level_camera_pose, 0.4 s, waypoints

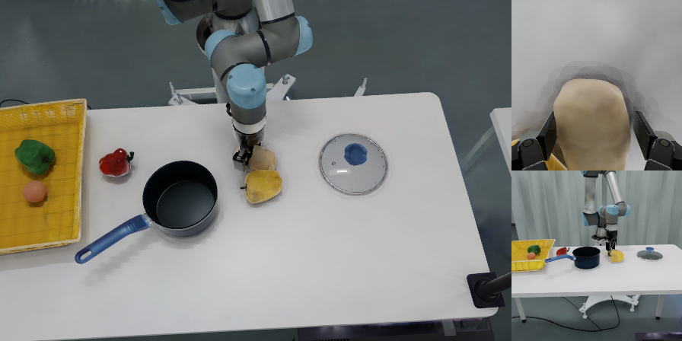R -28 974 523, 0 100 0, 41 0 91, 73. Camera 992, -2 90 44, 100 2 0
R493744381500600500541500591073

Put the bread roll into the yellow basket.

R493744381500600500541500591022
